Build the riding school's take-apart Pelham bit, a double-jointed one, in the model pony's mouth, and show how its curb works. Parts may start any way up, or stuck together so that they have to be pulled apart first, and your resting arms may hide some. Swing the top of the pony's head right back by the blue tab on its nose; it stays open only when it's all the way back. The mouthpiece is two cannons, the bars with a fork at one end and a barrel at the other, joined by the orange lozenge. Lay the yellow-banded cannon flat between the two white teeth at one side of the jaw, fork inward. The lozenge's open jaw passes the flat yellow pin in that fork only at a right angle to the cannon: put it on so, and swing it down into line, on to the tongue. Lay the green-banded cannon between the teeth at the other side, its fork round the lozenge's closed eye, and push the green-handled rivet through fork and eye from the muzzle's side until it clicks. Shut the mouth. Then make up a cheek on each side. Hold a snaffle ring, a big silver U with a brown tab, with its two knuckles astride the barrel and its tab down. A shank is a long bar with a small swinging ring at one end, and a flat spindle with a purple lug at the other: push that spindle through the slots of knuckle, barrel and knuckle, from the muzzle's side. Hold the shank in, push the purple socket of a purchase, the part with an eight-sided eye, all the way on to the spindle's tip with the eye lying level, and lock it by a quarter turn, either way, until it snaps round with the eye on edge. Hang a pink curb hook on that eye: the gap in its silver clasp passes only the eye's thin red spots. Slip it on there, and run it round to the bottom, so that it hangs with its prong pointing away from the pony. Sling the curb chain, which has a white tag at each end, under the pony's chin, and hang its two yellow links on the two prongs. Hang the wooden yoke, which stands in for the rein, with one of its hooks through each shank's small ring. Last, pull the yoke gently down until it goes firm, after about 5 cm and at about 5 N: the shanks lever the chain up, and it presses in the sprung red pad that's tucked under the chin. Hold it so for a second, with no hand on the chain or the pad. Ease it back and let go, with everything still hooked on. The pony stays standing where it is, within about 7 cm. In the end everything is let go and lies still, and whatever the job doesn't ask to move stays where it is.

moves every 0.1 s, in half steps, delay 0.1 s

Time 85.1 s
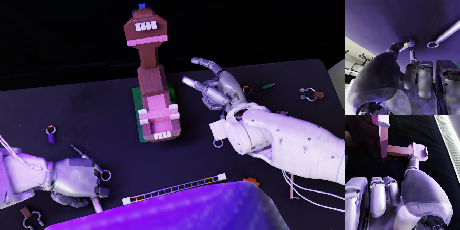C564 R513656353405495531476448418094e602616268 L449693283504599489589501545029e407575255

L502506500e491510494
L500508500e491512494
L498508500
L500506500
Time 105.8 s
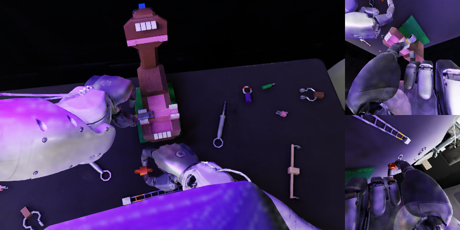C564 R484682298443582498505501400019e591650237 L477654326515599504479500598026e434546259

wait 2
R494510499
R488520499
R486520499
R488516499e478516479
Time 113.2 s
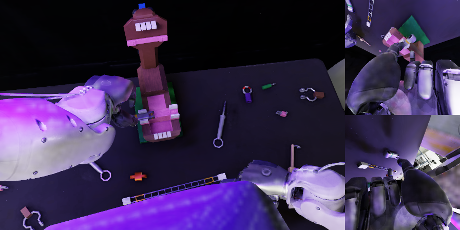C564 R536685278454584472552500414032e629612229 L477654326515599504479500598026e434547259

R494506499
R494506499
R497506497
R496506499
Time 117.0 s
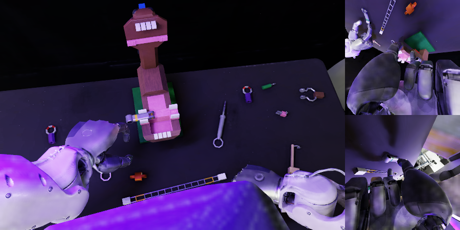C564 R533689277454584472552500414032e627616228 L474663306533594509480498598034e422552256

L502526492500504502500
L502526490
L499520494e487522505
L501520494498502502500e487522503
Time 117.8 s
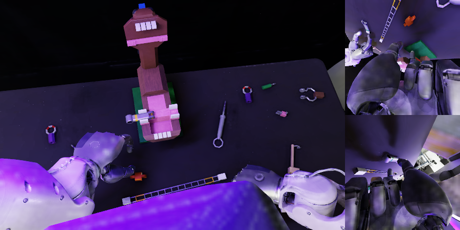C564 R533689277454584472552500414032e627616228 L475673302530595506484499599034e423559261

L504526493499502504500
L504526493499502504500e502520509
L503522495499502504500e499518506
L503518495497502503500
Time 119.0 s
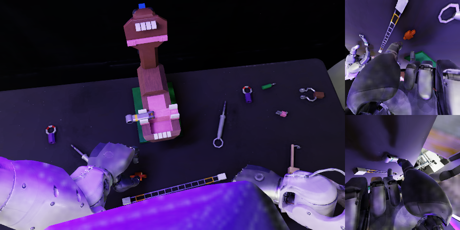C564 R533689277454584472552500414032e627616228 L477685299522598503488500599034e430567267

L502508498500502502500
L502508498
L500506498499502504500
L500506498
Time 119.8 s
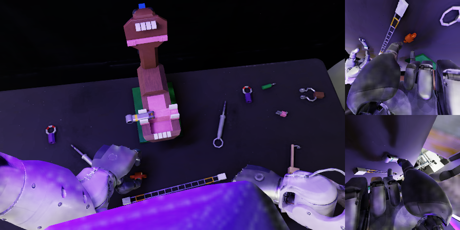C564 R533689277454584472552500414032e627616228 L477688298519598502490500599034e432569268

L502506498
L502506498500502502500
L502506498
L500506498
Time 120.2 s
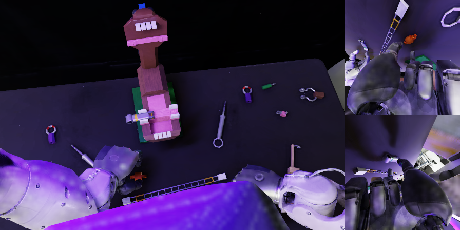C564 R533689277454584472552500414032e627616228 L478690298518598501490501600034e433570269

Le512498503
Le512496503
hold
hold
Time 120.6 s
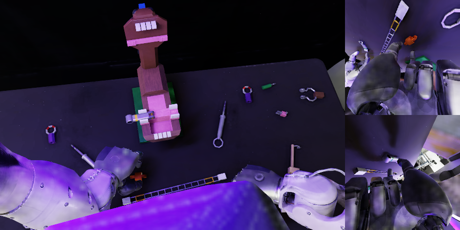C564 R533689277454584472552500414032e627616228 L478690298518598501491501600034e435570270

hold
L500502500
L502506500
L500508500500502502500
L500506500
L500506498
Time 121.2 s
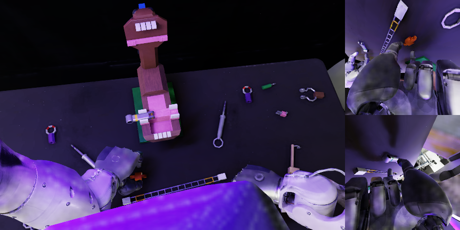C564 R533689277454584472552500414032e627616228 L478691298517599501491500600034e435571270

L500508500
L500508500
L500508498
L500506500
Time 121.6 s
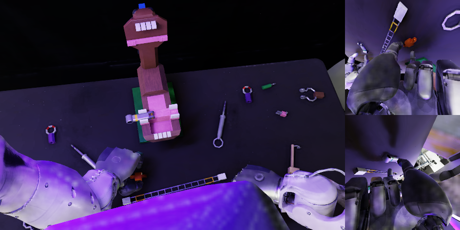C564 R533689277454584472552500414032e627616228 L478693298517599501491501600034e436572270

L500506500
L500508500
L500508500
L502506498500502500500
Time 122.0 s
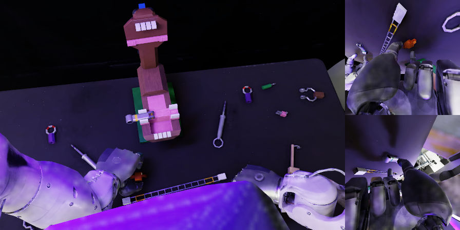C564 R533689277454584472552500414032e627616228 L478694298517599501491501600034e436573271

L502506498
L500506500e490508498
L500506500500502500495e490510498
L500508500500500500495
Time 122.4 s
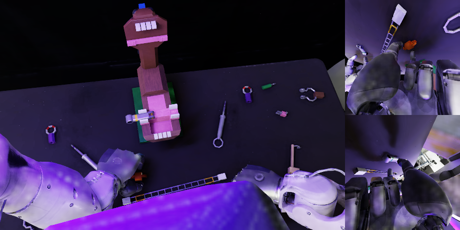C564 R533689277454584472552500414032e627616228 L478695298517599501493501600034e435575271

L500508500
L500506500
L500506500
L500506498
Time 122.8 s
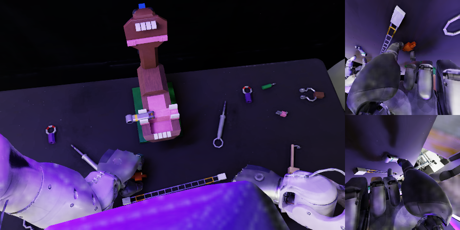C564 R533689277454584472552500414032e627616228 L478697298517599501492501600031e435576271

L502506498500502500494
L502506500500502500494
hold
hold
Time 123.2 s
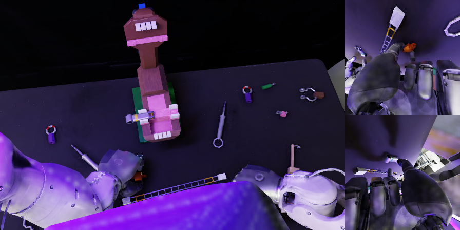C564 R533689277454584472552500414032e627616228 L478698298517599501493501600025e435577271

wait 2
L500500500500500500485
L498500500500500500485
L498500500500500500493
L500500500500500500493
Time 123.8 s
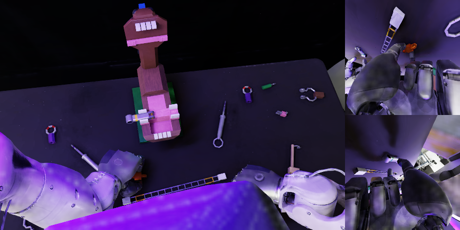C564 R533689277454584472552500414032e627616228 L478698298517599501493501600018e435577271

L500500500500500500493
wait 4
L500482500
L500466500
L500460502
L500460502
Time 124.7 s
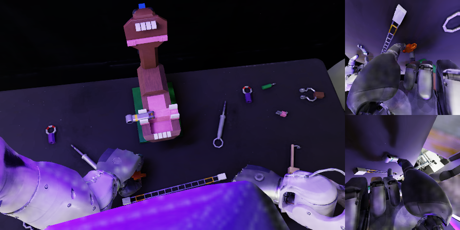C564 R533689277454584472552500414032e627616228 L478694297517599500493501600018e435574270

L500476502
L500494500
hold
hold
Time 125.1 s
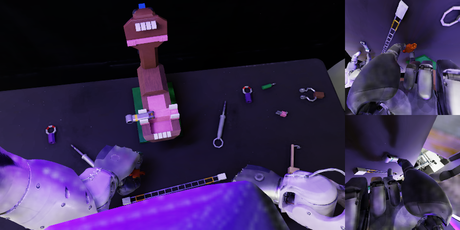C564 R533689277454584472552500414032e627616228 L478689297517599501493501600018e433569269

L500500508e498502500
L493502531502504498490e488508497
L480506555505508497490e479514495
L466508572505510497490e471520494
L450508581505512497490e463524490
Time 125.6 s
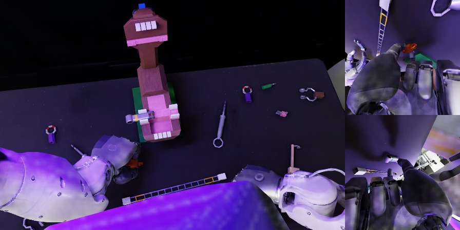C564 R533689277454584472552500414032e627616228 L475690306518598502498498600018e430571268

L431506583504512499490e460526487
L414504577504512501490e458526485
L402502565502510502490e461526483
L400502548499508504490e465524484
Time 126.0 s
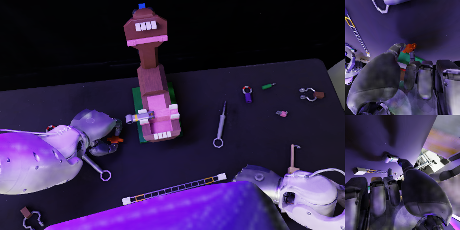C564 R533689277454584472552500414032e627616228 L459691324519598503507495600018e422577265

L409500533497506503490e470520485
L426498521498504502490e476516487
L455498511e486510491
L483500502e495504497
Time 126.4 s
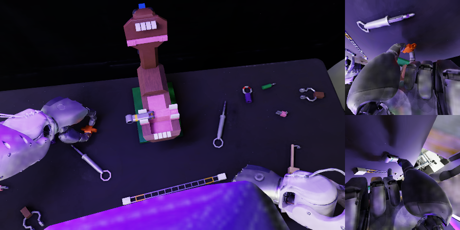C564 R533689277454584472552500414032e627616228 L441691331517599501512497599018e416581263

hold
hold
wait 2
L500506500
L500510500
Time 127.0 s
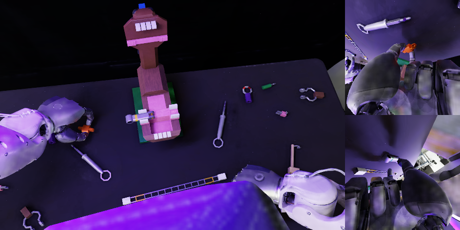C564 R533689277454584472552500414032e627616228 L440691331517599501512497599018e416581262

L502510500
L502508500
L502508500
L502508500
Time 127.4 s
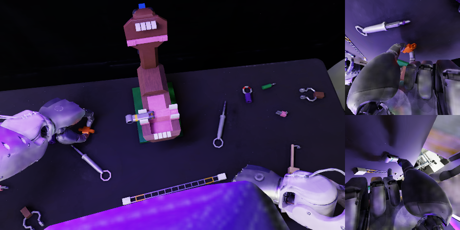C564 R533689277454584472552500414032e627616228 L439693331517599501512497599018e416583263

L502506500
L502504500
L502506500
L502506500
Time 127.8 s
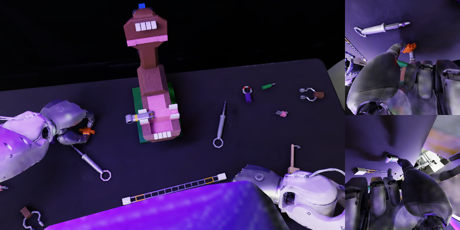C564 R533689277454584472552500414032e627616228 L440695331517599501512497599018e416584263

L502506500
L500506502
L500506500
L502506500
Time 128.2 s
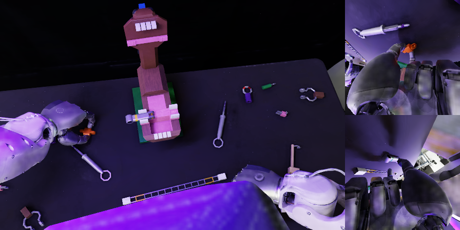C564 R533689277454584472552500414032e627616228 L439696331517599501512497599018e417586263

L502506502
L502506500
L502504500
hold
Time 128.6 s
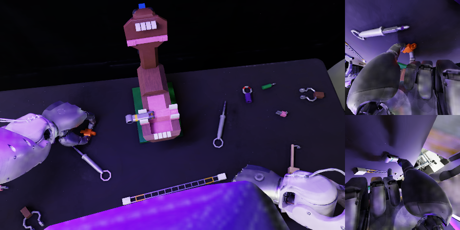C564 R533689277454584472552500414032e627616228 L440697331517599501512497599018e417587263

hold
hold
hold
L502500500500502500518
L500500500500502500518
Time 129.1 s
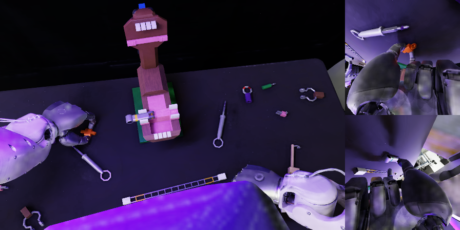C564 R533689277454584472552500414032e627616228 L440698331517599501512497599018e417587263

L500500500500500500511
hold
hold
hold
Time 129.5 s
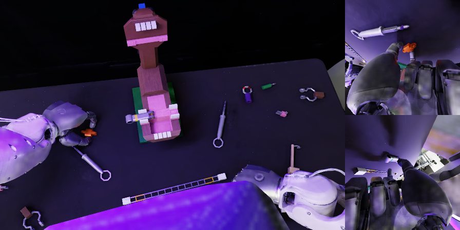C564 R533689277454584472552500414032e627616228 L440698331517599501512497599031e418586264

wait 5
L500496500501500515500
L500492500502500529500
L502490500503500531500
L502494500503500531500
L502496500501500533500
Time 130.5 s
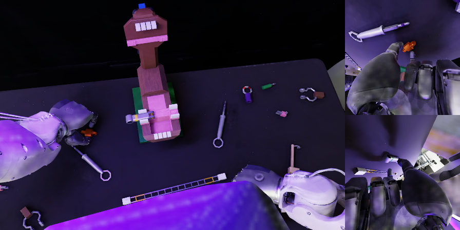C564 R533689277454584472552500414032e627616228 L440696331497600503512497599031e424580267

L500496500501500533500
L500496500503500531500
L502496500503500531500
L502496500503500531500
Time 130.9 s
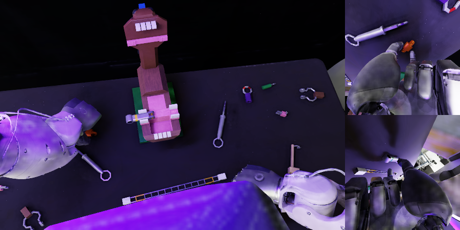C564 R533689277454584472552500414032e627616228 L439695331473596504512499599031e434576270

L502496500503500531500
L502496500503500533500
L502496500503500533500
L502498498503500531500e523512505
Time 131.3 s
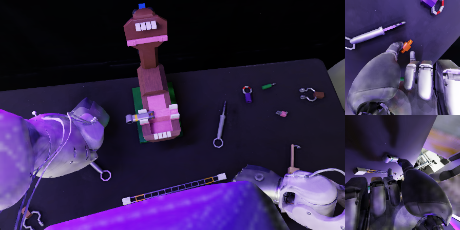C564 R533689277454584472552500414032e627616228 L439694331450586507512499599031e444575273

L500498498503500531500e516516503
L498498500501500516500
hold
hold
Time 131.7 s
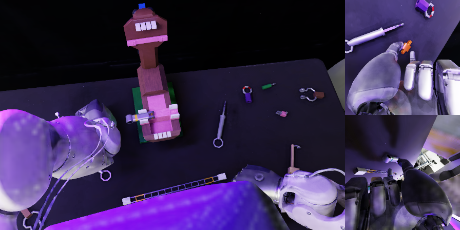C564 R533689277454584472552500414032e627616228 L440694331436577508512500599031e448577273

hold
L500504500
L500506500
L498506500500498500500
L498506500e480512500
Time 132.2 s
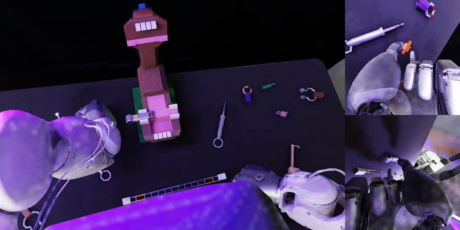C564 R533689277454584472552500414032e627616228 L439695331436577508512500599031e448578273

L500506500e478512499
L498506500
L500506500
L500506500
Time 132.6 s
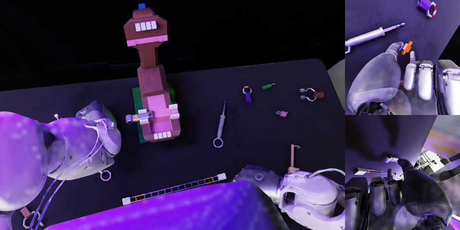C564 R533689277454584472552500414032e627616228 L439696331436577507511500599031e446579273

L500504500
L500504500500500500494e482508498
L502504500500500500494e480510498
L498504500500498500494
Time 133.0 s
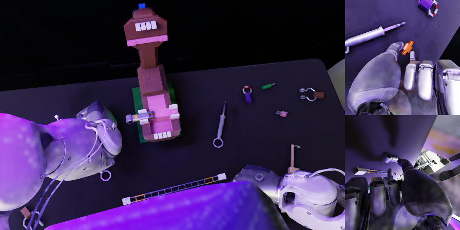C564 R533689277454584472552500414032e627616228 L439697331436576507511500599029e444581273

L500502500
hold
hold
hold
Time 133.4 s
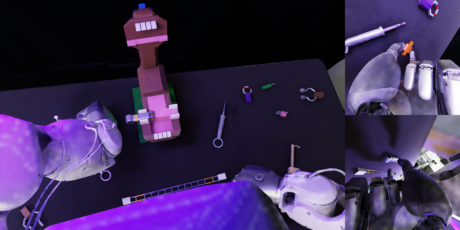C564 R533689277454584472552500414032e627616228 L439697331436576507511500599025e443581273

hold
L500502500500500500486
L500502500500500500486
L500500500500500500494
L500500500500500500494
L500500500500500500494
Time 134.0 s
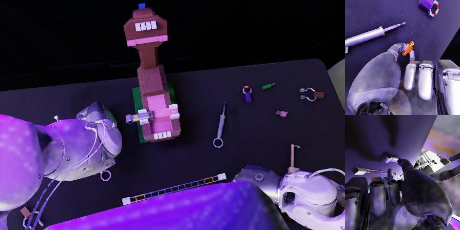C564 R533689277454584472552500414032e627616228 L439697331436576507511500599018e443582273

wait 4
L502466498500500498490
L506432499501500494490
L518432504502496480490
L528444502501494467490
L531452501502494464490
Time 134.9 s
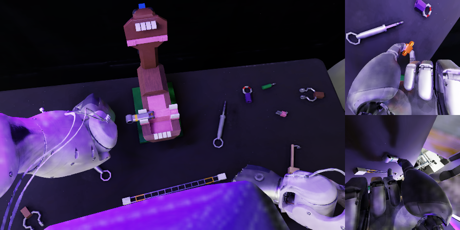C564 R533689277454584472552500414032e627616228 L443686331445583506509499600018e438570270

L533456501504494462490
L531458499504496464490
L531458499502496464490
L533458501502494464490e468476477
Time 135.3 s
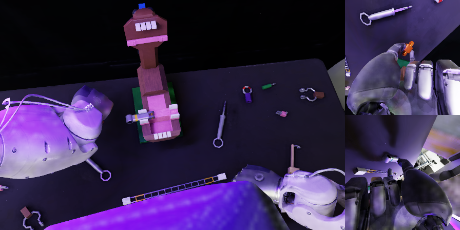C564 R533689277454584472552500414032e627616228 L450676330470595506504495600018e429563265

L531458501502494464490e470480477
L531456501502494464490
L533456501502494464490
L533458501504494464490
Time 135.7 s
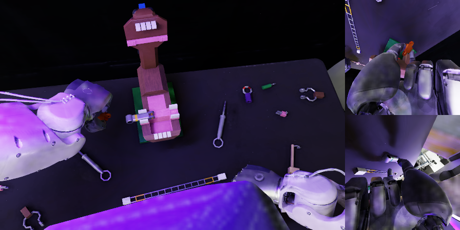C564 R533689277454584472552500414033e627616228 L457668330494600506499494600018e422560260

L531458501504494464490
L531458499502494464490
L533460499502494464490
L535464499502496464490
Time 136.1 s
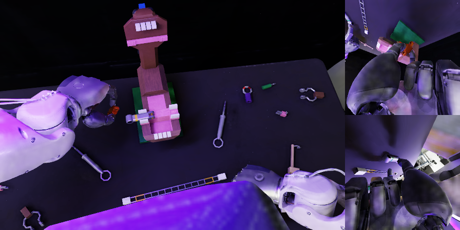C564 R533689277454584472552500414033e627616228 L465658330525596509492493599018e412561254

L535466499502494464490
L529478498502494470490
L525488497501496478490
L525490499500496480490
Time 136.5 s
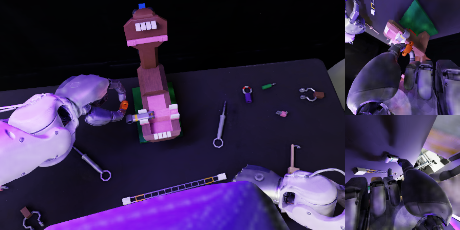C564 R533689277454584472552500414033e627616228 L472652330546588511487494599018e407565251

L518492500501498484490
L517498498501498486490
L521502498501496486490
L521504498499498485490
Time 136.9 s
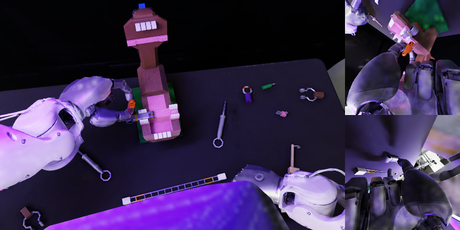C564 R533689277454584472552500414033e627616228 L477651329558581513483496599018e405569251

L517502498501498488490
L515502499500496490490
L515502499500498490490
L509500498
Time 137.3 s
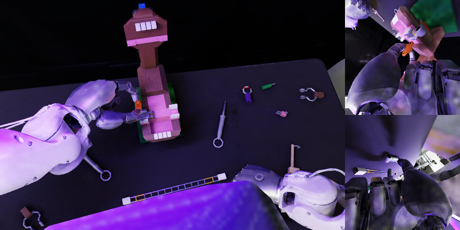C564 R533689277454584472552500414033e627616228 L481651329564576514481498598018e405572252

L506502499499498496490
L510502500499498494490
L511502498501500494490
L508502500501500494490
